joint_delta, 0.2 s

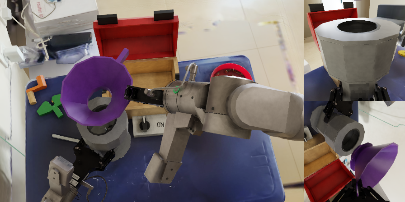R joints 94 43 -81 -117 -11 1 60, 420 19 345, 45 53 -72, 9 77 63, 3. L joints 28 16 3 -116 -6 5 -30, 394 103 129, 76 -63 -18, -64 -77 1, 54. Camera 153 12 988, 36 -5 -93, -14 -99 0

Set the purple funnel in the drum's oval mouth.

R507485503499519514521497 L500500500500500500500484
